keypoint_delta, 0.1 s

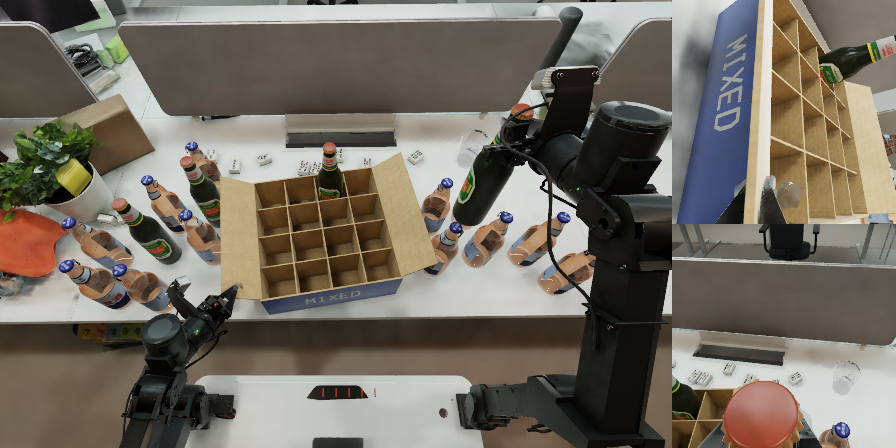R 274 396 395, -15 35 92, 99 1 15, 29. L -227 740 243, 40 37 84, 56 -82 10, 4. Camera 896, 0 87 48, 100 0 0

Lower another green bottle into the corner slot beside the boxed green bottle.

R479489517519476509462475502 L500500500497504499503496500
